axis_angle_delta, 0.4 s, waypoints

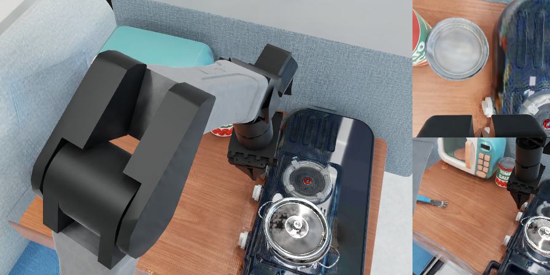R 383 -97 41, 29 -10 -95, 6 -99 12, 0. Camera 16 -144 649, 55 21 -81, 35 -94 0

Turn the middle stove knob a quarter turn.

position: -0.3 -0.1 -0.1; rotation: -0.40 0.53 0.75 1.2
